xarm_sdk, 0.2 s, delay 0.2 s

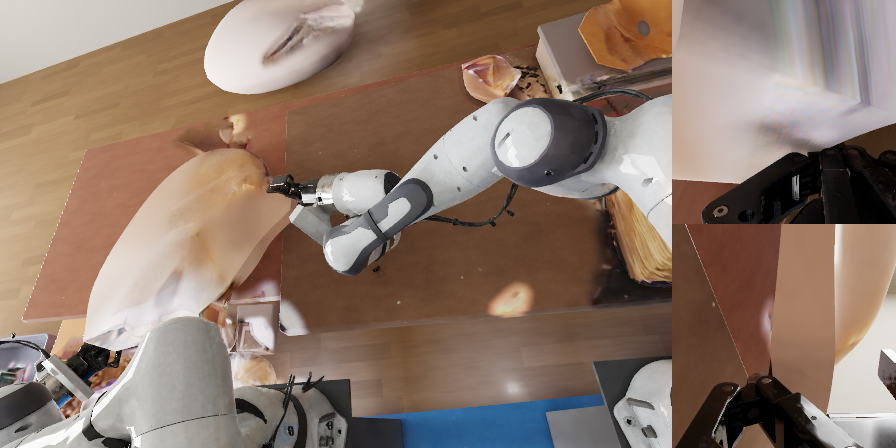R 506 359 111, 34 87 -35, 14 32 94, 71. L 254 880 -16, 76 -50 -41, -62 -37 -69, 0. Camera -3 -2 856, 46 25 -85, -3 -95 -30
right.set_servo_cartesian([506.2, 359.4, 110.9, 110.2, -0.8, 158.2])
right.set_gripper_position(692)
left.set_servo_cartesian([254.5, 879.8, -16.0, -120.9, -36.2, -103.6])
left.set_gripper_position(0)

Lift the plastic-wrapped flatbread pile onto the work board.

right.set_servo_cartesian([508.5, 354.9, 114.9, 109.9, -0.6, 158.3])
right.set_gripper_position(276)
left.set_servo_cartesian([258.1, 870.5, -14.8, -121.3, -37.5, -103.2])
left.set_gripper_position(3)
